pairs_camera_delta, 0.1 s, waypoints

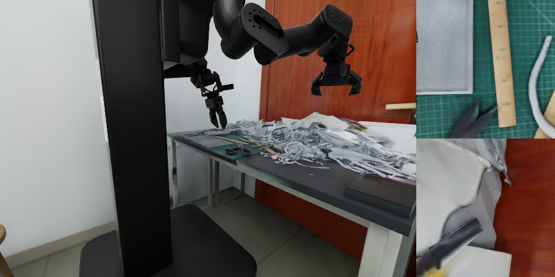R 533 -168 724, 52 43 74, 77 13 -62, 95. L 64 -55 900, 25 91 33, 51 17 -85, 52. Camera 213, 0 -98 -20

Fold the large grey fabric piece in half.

L: position x=-4 y=+8 z=-12 rotation rx=-0.7 ry=-0.4 rz=+1.3
